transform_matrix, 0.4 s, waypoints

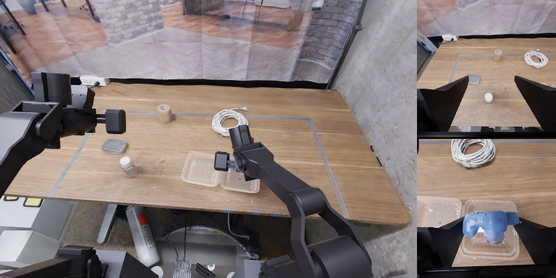R 353 -175 85, 53 -4 -84, -7 -100 1, 78. L 352 248 286, 77 -1 -64, -1 -100 1, 86. Camera -57 -78 702, 64 3 -76, 6 -100 0
right matrix: 0.843 -0.069 0.534 0.353 -0.054 -0.998 -0.045 -0.175 0.535 0.009 -0.845 0.085; gripper: 0.078
left matrix: 0.638 -0.005 0.770 0.352 0.003 -1.000 -0.009 0.248 0.770 0.008 -0.638 0.286; gripper: 0.086

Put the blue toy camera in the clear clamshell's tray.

right matrix: 0.843 -0.077 0.532 0.349 -0.063 -0.997 -0.044 -0.172 0.534 0.004 -0.845 0.082; gripper: 0.037
left matrix: 0.636 -0.005 0.771 0.352 0.003 -1.000 -0.009 0.248 0.771 0.008 -0.636 0.286
